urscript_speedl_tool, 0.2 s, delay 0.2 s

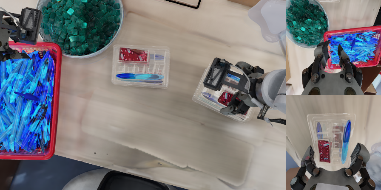R 226 849 148, -31 94 16, 43 -1 90, 120. L -275 764 231, 43 90 -5, -11 0 -99, 24. Camera 926, 0 99 16, 100 0 0

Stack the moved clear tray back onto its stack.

speedl(in_tool([0.000, 0.002, -0.001, 0.00, 0.00, 0.00]), a=5) # right
rq_move(15) # right
speedl(in_tool([0.000, 0.000, 0.000, 0.00, 0.00, 0.00]), a=5) # left
rq_move(205) # left
